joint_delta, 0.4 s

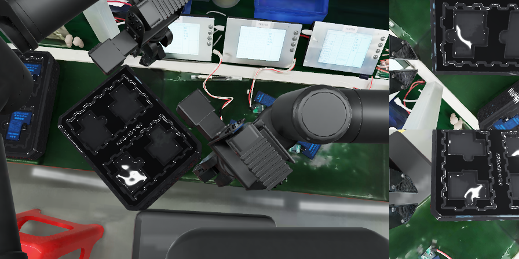R joints -73 -32 89 -125 -144 41 -70, 236 36 169, 2 27 -96, 73 -66 -17, 17. L joints -87 25 -90 -66 -43 -89 -68, 472 204 170, 10 28 -95, 64 71 28, 17. Camera 148 54 844, 23 2 -97, 8 -100 0

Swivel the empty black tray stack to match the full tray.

R504502510506517498513499 L513501509497478502508499
